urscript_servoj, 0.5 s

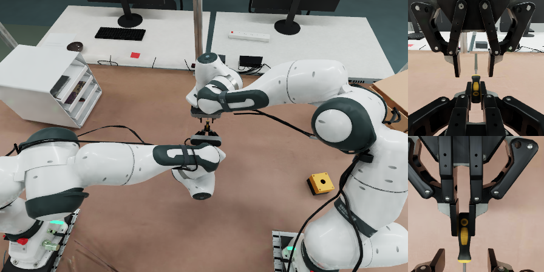R joints 6 34 41 -99 -27 124 -126, 504 -95 156, 0 0 -100, -4 100 0, 50. L joints -82 51 16 -89 86 119 -138, 466 -100 143, 98 3 -22, 4 -100 0, 15. Camera -112 -145 989, 53 6 -84, 10 -100 0
servoj([0.0985, 0.5946, 0.7076, -1.7231, -0.4654, 2.1587, -2.2022]) # right
rq_move(109) # right
servoj([-1.4232, 0.8947, 0.2741, -1.5507, 1.5010, 2.0754, -2.4050]) # left
rq_move(211) # left

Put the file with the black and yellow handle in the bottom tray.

servoj([0.0013, 0.4774, 0.7734, -1.7374, -0.3821, 2.0728, -2.2813]) # right
rq_move(110) # right
servoj([-1.4241, 0.8911, 0.2731, -1.5620, 1.4792, 2.0517, -2.4005]) # left
rq_move(255) # left
